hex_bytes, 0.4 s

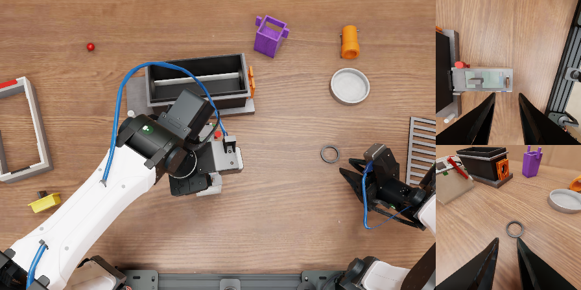R 298 842 224, -59 53 61, 74 6 66, 29. L -26 746 183, 29 96 2, 17 -3 -98, 37. Camera 895, 1 95 31, 100 -1 0

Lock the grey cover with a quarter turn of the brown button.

7EC80D7F681F81C7ECAEF84E83182C7EE5FB82D9D7
